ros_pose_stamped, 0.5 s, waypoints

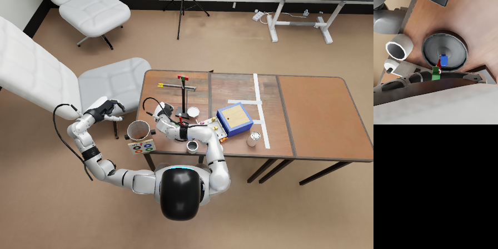R 358 68 130, -1 -47 -88, 80 53 -29, 11, tips -19 123 165, -20 144 169, -20 111 95, -39 113 88, -57 125 83. L 319 288 264, 4 -77 -64, 100 2 4, 25, tips 5 116 169, 5 154 172, 13 112 98, 34 115 95, 53 125 92. Camera -173 -20 1067, 49 1 -87, 4 -100 0
right_pose: {position: {x: 0.3579, y: 0.0684, z: 0.1298}, orientation: {x: 0.434, y: 0.868, z: -0.218, w: 0.103}}
right_gripper: {position: 0.0111}
right_thumb: {thumb_x: -0.0188, thumb_y: 0.1231, thumb_z: 0.1654}
right_index: {index_x: -0.0199, index_y: 0.1441, index_z: 0.1692}
right_middle: {middle_x: -0.0199, middle_y: 0.1113, middle_z: 0.0945}
right_ring: {ring_x: -0.0395, ring_y: 0.1135, ring_z: 0.0884}
right_little: {little_x: -0.0574, little_y: 0.1249, little_z: 0.0834}
left_pose: {position: {x: 0.3189, y: 0.2879, z: 0.2636}, orientation: {x: 0.639, y: 0.640, z: -0.285, w: 0.318}}
left_gripper: {position: 0.0253}
left_thumb: {thumb_x: 0.0052, thumb_y: 0.1159, thumb_z: 0.1695}
left_index: {index_x: 0.0051, index_y: 0.1536, index_z: 0.1718}
left_middle: {middle_x: 0.0134, middle_y: 0.1123, middle_z: 0.0976}
left_ring: {ring_x: 0.0337, ring_y: 0.1145, ring_z: 0.0948}
left_little: {little_x: 0.0530, little_y: 0.1246, little_z: 0.0920}

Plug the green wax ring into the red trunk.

right_pose: {position: {x: 0.3643, y: 0.0643, z: 0.1295}, orientation: {x: 0.440, y: 0.864, z: -0.216, w: 0.116}}
right_gripper: {position: 0.0078}
right_thumb: {thumb_x: -0.0188, thumb_y: 0.1228, thumb_z: 0.1655}
right_index: {index_x: -0.0199, index_y: 0.1443, index_z: 0.1694}
right_little: {little_x: -0.0574, little_y: 0.1250, little_z: 0.0833}
left_pose: {position: {x: 0.3188, y: 0.2879, z: 0.2637}, orientation: {x: 0.639, y: 0.640, z: -0.284, w: 0.318}}
left_gripper: {position: 0.0303}
left_thumb: {thumb_x: 0.0052, thumb_y: 0.1160, thumb_z: 0.1694}
left_index: {index_x: 0.0051, index_y: 0.1535, index_z: 0.1718}
